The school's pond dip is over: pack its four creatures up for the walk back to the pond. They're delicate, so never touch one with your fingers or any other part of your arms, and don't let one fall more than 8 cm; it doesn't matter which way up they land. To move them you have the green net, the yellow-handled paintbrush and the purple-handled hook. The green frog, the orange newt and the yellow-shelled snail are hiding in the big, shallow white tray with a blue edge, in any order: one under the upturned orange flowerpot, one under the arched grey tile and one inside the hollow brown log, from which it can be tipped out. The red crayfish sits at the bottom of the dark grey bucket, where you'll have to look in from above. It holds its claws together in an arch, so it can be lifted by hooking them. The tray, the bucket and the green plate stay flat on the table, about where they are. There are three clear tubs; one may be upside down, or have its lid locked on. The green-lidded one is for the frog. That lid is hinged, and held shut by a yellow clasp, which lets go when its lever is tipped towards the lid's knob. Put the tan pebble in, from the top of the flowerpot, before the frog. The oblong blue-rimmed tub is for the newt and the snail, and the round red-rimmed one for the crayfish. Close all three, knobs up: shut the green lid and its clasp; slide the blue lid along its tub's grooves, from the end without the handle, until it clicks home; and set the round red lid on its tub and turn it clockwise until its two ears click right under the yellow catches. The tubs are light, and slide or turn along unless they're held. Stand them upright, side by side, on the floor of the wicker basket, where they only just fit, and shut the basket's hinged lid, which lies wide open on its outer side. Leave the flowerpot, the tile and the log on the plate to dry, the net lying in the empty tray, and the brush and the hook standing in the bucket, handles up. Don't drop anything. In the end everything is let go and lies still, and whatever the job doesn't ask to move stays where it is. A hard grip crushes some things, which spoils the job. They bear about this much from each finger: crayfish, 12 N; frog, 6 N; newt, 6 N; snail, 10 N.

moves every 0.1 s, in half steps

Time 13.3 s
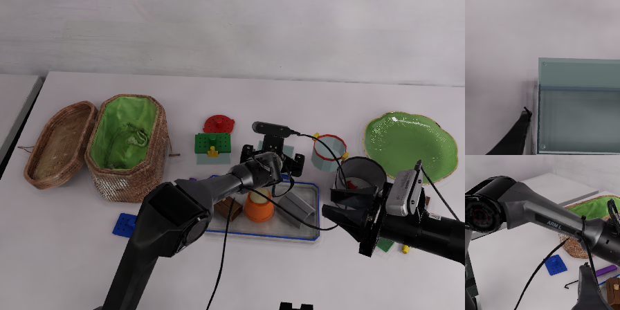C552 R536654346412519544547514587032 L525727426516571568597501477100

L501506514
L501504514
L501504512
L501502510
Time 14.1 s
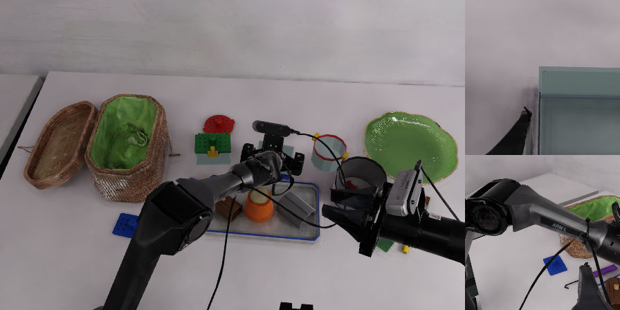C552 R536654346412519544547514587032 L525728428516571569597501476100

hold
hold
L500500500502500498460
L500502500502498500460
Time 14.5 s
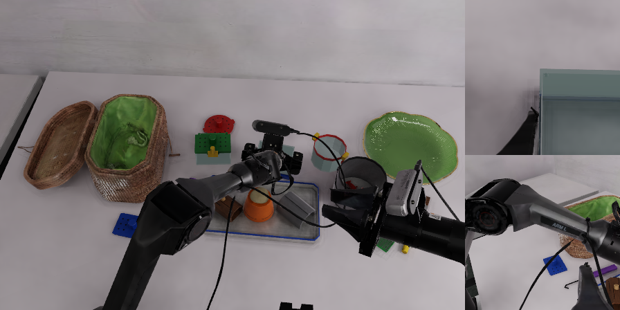C552 R536654346412519544547514587032 L525728428517570569597500476092

L500502498500498500460
L498502498500500500460
L496502500500500500460
hold
hold
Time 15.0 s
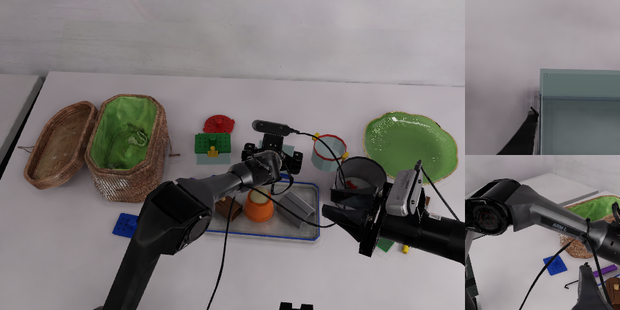C552 R536654346412519544547514587032 L525728429517570569597500476092

hold
hold
L498468496
L498434496
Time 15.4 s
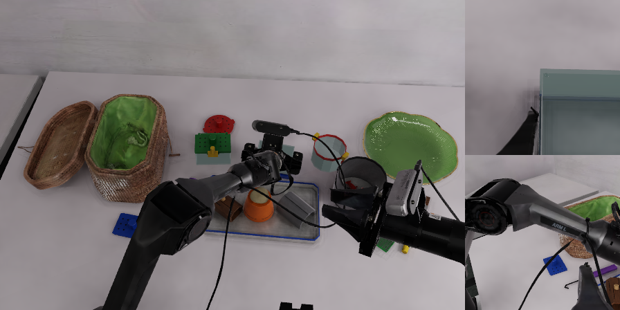C552 R536654346412519544547514587032 L525727428517571569597500476092

L495408484498500496490
L494386478497500490490
L495384454492502474490
L495396432487504463490
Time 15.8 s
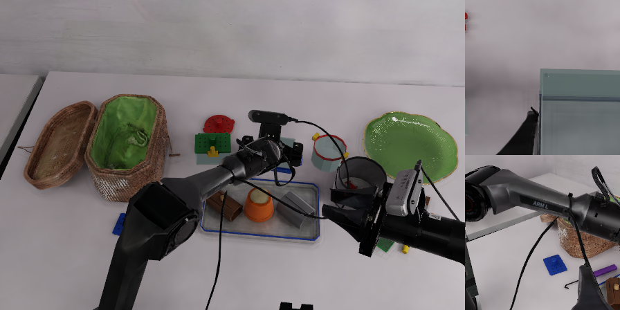C552 R536654346412519544547514587032 L524714422522573565597492477092

L492416420483506459490
L496430420483508457490
L502444440490506467490
L502442442492506466490
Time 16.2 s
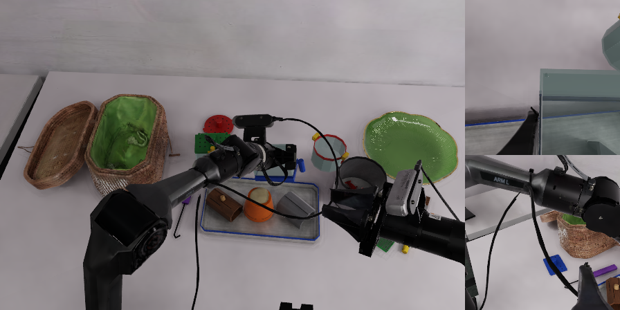C552 R536654346412519544547514587032 L522706409537574556593470478092

L500438440492506464490
L502440448494506468490
L502438446492506464490
L500436440489504463490
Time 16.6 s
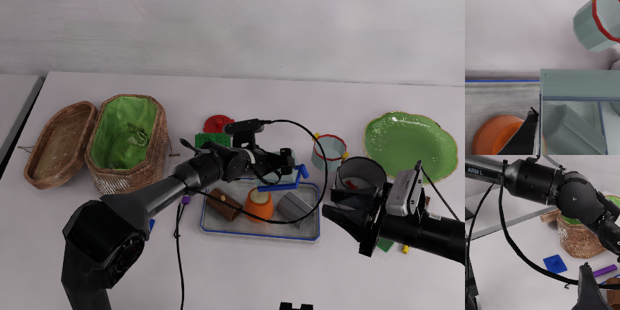C552 R536654346412519544547514587032 L521700399550572549586454480092

L500442448492504468490
L502438444492504466490
L500438438490506465490
L498446442490506469490
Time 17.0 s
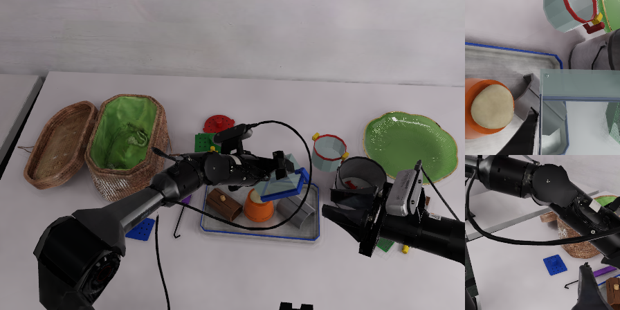C552 R536654346412519544547514587032 L520693389562565543577438484092

L500444438490506467490
L499442432488506465490
L500446440490506469490
L500444436490508467490
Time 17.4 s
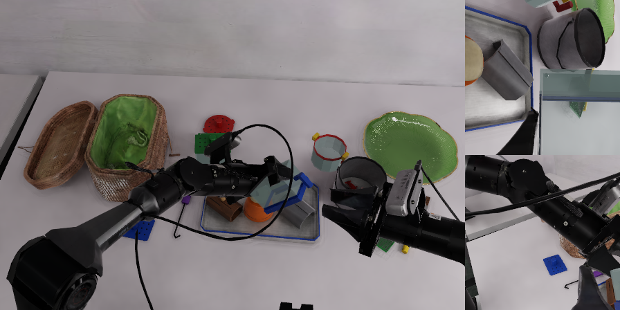C552 R536654346412519544547514587032 L518687380573557538565425488092

L499440430488508465490
L500446436490508469490
L501442434488508467490
L500444436490508467490
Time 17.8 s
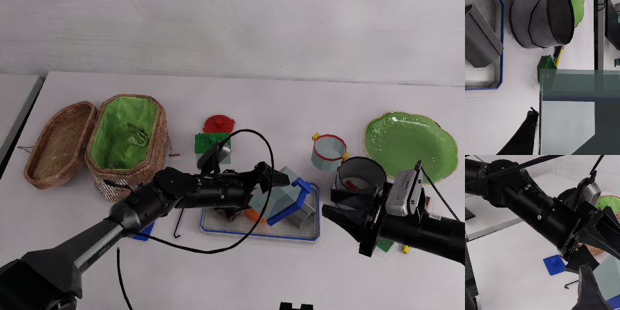C552 R536654346412519544547514587032 L517681370581548533552415494092

L500446438490508467490
L503456454494508476490
L503458462496506478490
L502460464497506480490
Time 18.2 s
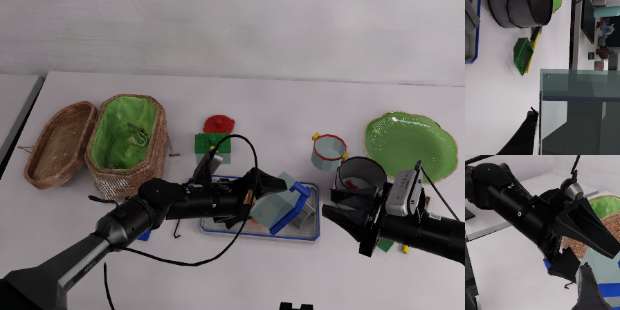C552 R536654346412519544547514587032 L516677363587540530542409499092

L502462464497506480490
L504462468499506482490
L504466472499506484490
L504468474499506486490
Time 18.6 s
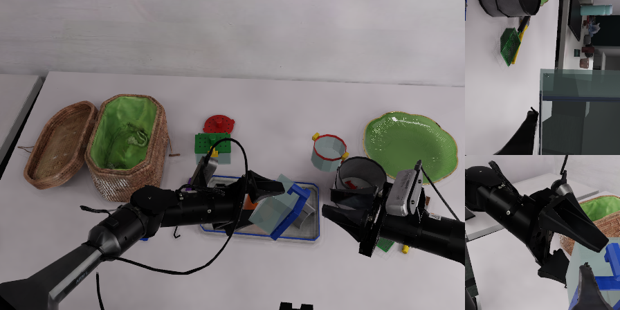C552 R536654346412519544547514587032 L515674360589535529536407502092

L504468474501508486490
L504468474501508486490
L504468474501506486490
L505470480501506490490
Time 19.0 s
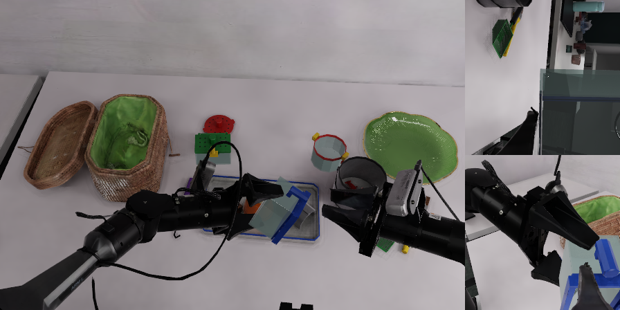C552 R536654346412519544547514587032 L515673357591532528532405504092

L505474486503506492490
L507476489504506494490
L507476489504506494490
L507476489504506494490
L507476489504506494490
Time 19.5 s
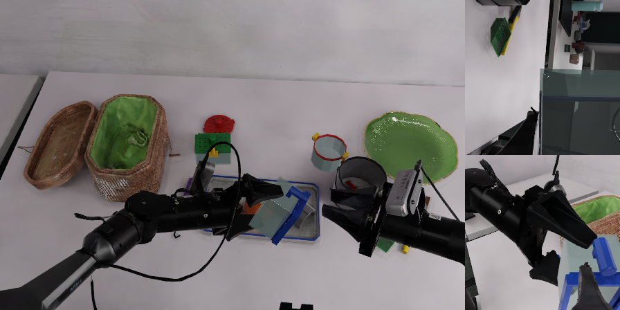C552 R536654346412519544547514587032 L515673357591531527531405504092

L505478492504506494490
L506482494504504496490
L504488498
L500494500
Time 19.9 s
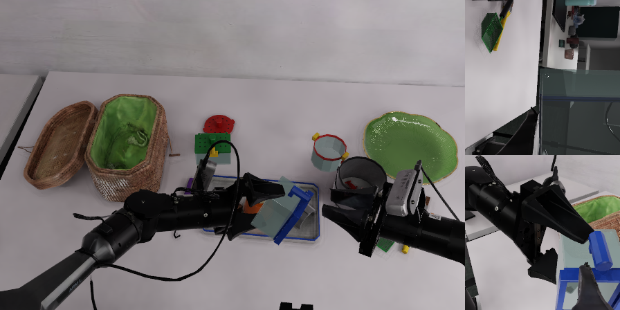C552 R536654346412519544547514587032 L516670356592529526529404502092

hold
hold
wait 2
R483506511
R471514518502500502500
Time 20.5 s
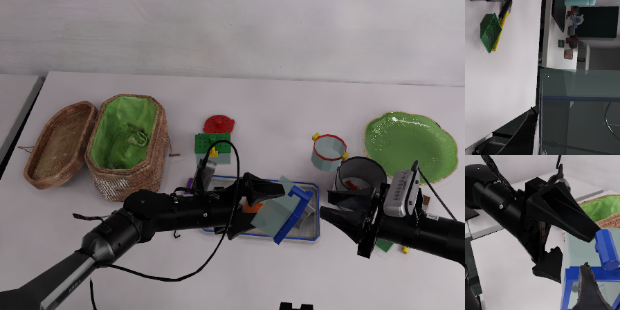C552 R534654346411519542545514588032 L516670356592529526529404502092

R466516526
R480514525
R483514521
R483512517
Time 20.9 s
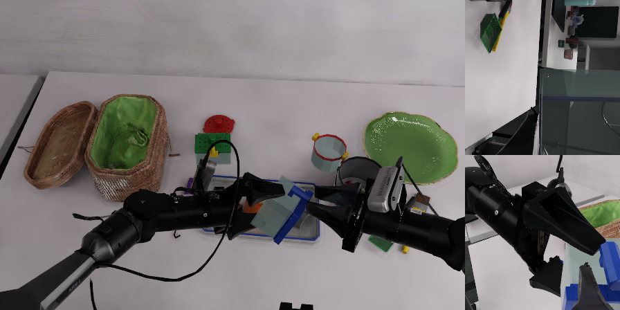C552 R529655349411517542545514588032 L516670356592529526529404502092

R483512515
R485512517
R487510515
R487508513
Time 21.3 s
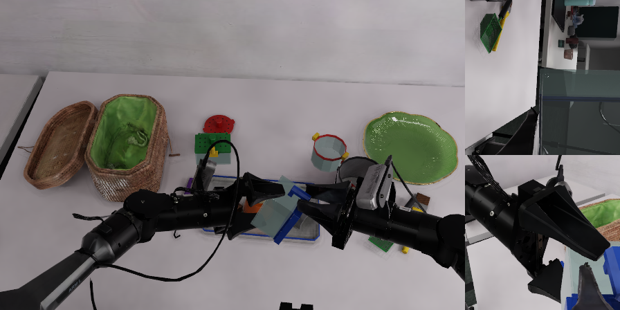C552 R526657350411518543545514588032 L516670356592529526529404502092

R491506511
R493504511
R495502510
R497500508
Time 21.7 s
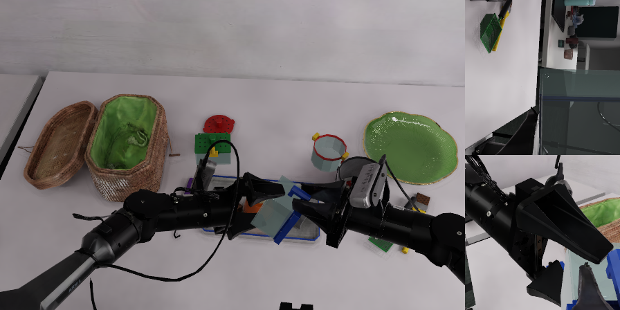C552 R525657351411518543545515588032 L516670356592529526529404502092

R500498506
R502498504502502500486
R502498504502502500486
R502498504502502500493
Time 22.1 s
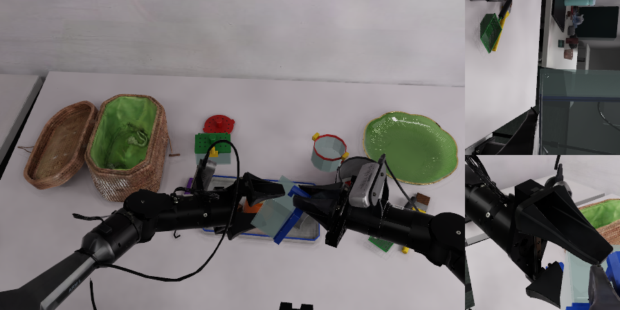C552 R525657352411518543546514588019 L516670356592529526529404502092

R502500504
hold
hold
R500500500500500500481
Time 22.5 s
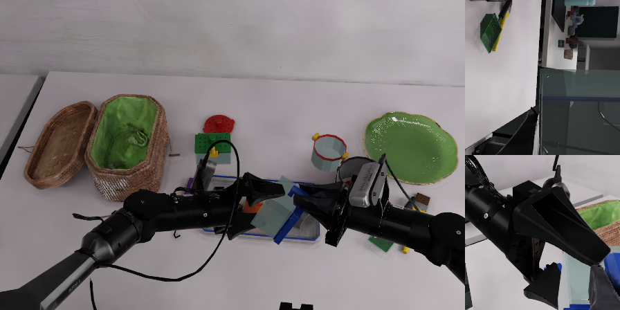C552 R525657352412517544546514588016 L516670356592529526529404502092

R500500500500500500481
R500500500500500500488
R500500500500500500488
R500500500500500500488
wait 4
L500500500500500500514
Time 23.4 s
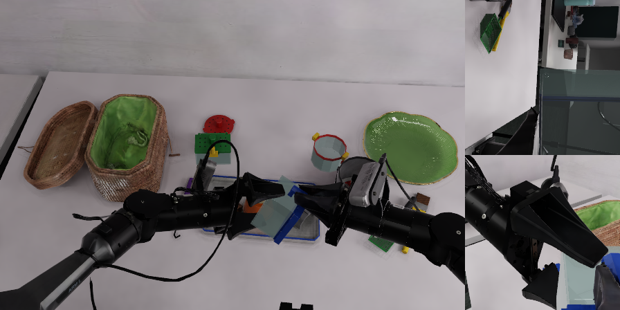C552 R525657352412517544546514587013 L516670356592529526529404502092

L500500500500500500509
L472498502502500504505
L442496502505502508500
L430496501505504510500
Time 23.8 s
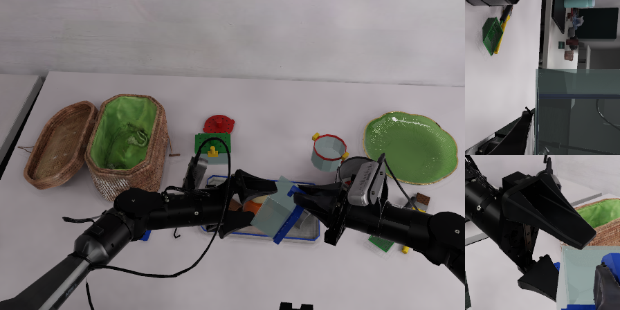C552 R525658353412518544547514587013 L511669356592529527530405500098

L443514522509508517494
L461532547514512525494
L474538554514510525500
L478546562516512527493
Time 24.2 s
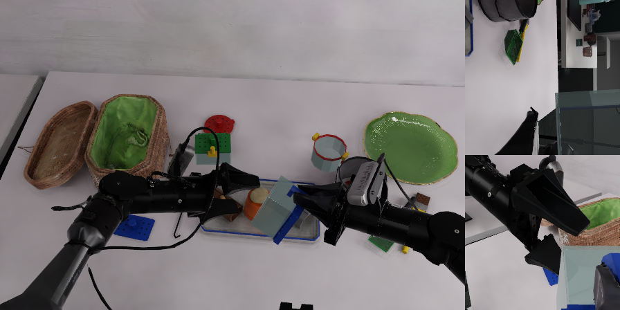C552 R525658353412518544547514587013 L504671363590537525540409492091

L477554570516512531493
L478544560516512527500
R508510501490508501490 L476546564516512529494
R518522501480516503490 L475550568516512529494
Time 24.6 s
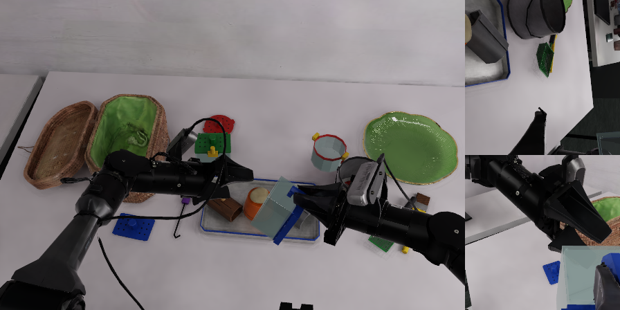C552 R525659353413519545548517586013 L501677373585547523552417480082

R520524501476516504490 L478546560514510527500
R524522500474518504490 L476548564514510527493
R524520500474520506490 L475550568516510529493
R522518498476518506490 L474546564516508527500
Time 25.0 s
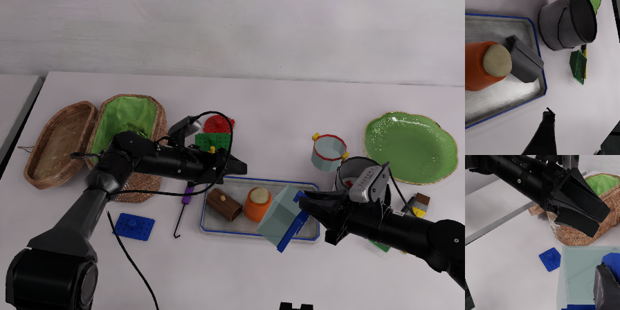C552 R528664354417525550556530577013 L498683383579557523561427470074

R524520500474520506490 L473548568516508529493
R526520500474522506490 L471548574518508531493
R524518500476520506490 L473544570516508527500
R524518502476520506490 L469548574518508529494
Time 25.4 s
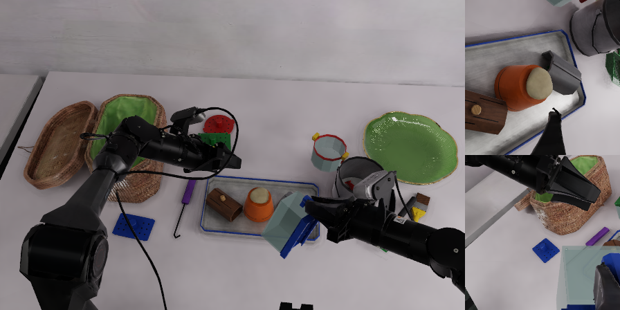C552 R532668354422532554563542565013 L496688392572565523568439459066

R526520502474522504490 L467550576518508531494
R524516502476520506490 L471544570516506527500
R526518502476522506490 L471546572518506529493
R526520504474522506490 L469548576520508531493
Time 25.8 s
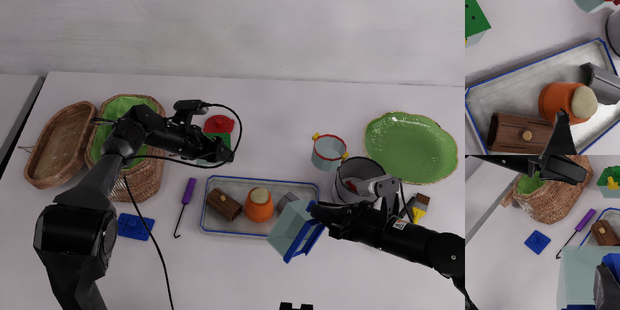C552 R535672355428539557568552551013 L492694403564573526573453451057

R524516502478520506490 L473544568518508527500
R526518504476520506490 L471546572518508529493
R528520502474522506490 L471548576518510529494
R524518500476520504490 L473542568516508527500
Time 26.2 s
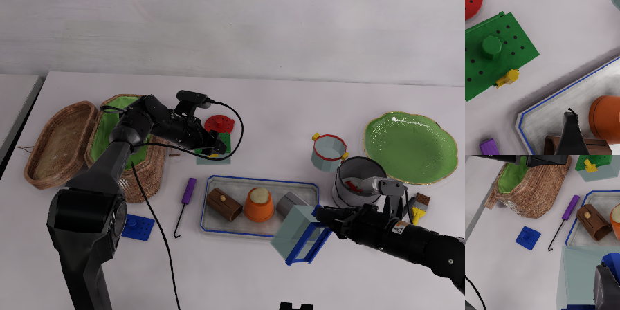C552 R538677355433547558572560535013 L488700414555578530576469443050

R526520504476522504490 L475544568518508529493
R528518506474524504490 L473546574520510531493
R524512504478520506490 L478540566518508527500
R526514506476522506490 L477542570518510527494
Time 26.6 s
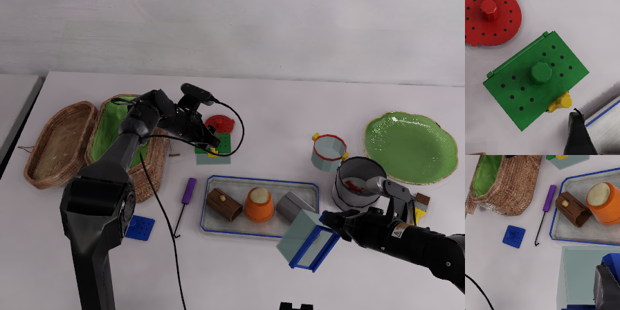C552 R542681356439555557574565517013 L485706424545582535576485436042

R527518508476522506490 L475544574520510529494
R523516508478520504490 L477540568518510527500
R527520510474522504490 L483530543511506519500
R531524510470526504490 L491518521507502510500
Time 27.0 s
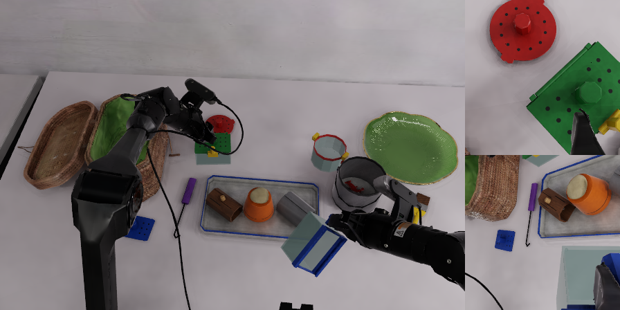C552 R546684356444561555573568500013 L482711432537584538573499432038

R535530510464530504490 L497510510
R535534510462530507490 L497508508
R535536510460530507490 L496508506
R533536508460530507490 L496510504
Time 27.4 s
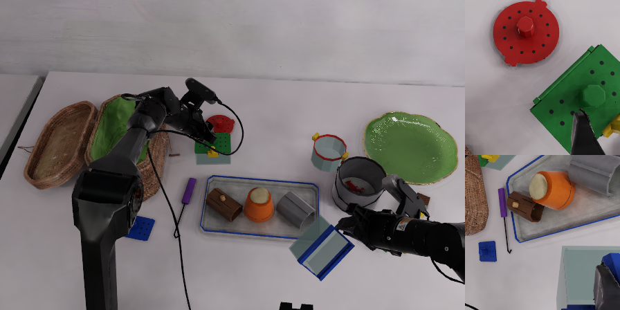C552 R551691357451572550570566474013 L482711433537584540573500432038

R530534506460532507490 L496510504
R530532506460532507490 L498510502
R532534506460532507490 L498508498
R534536506460530505490 L500506498
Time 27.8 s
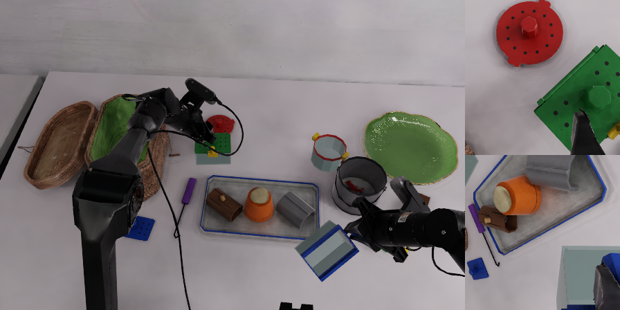C552 R556697358456580540561559448013 L482712434536584540573501432038

R532536504460530507490
R532536504458530507490
R530534504458530507490
R530534502458530507490
